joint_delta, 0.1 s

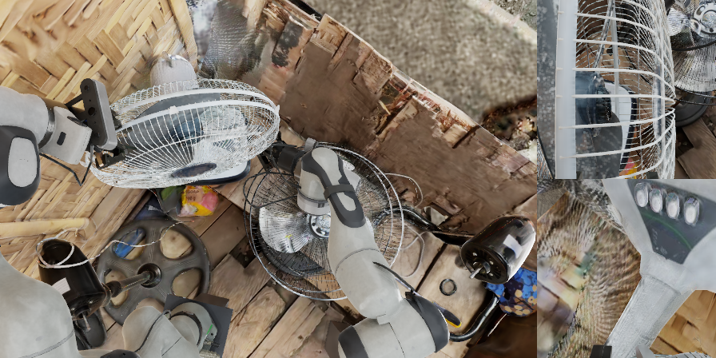R joints 37 31 -2 -103 111 141 13, 599 221 223, 26 88 -40, -86 2 -52, 0. L joints -35 -14 54 -83 -12 77 77, 464 445 610, 15 -37 -92, -88 -47 5, 40. Camera 330 120 1469, 14 3 -99, 22 -98 0

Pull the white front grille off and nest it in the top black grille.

R501493504497511493489501 L486536518523481506518460
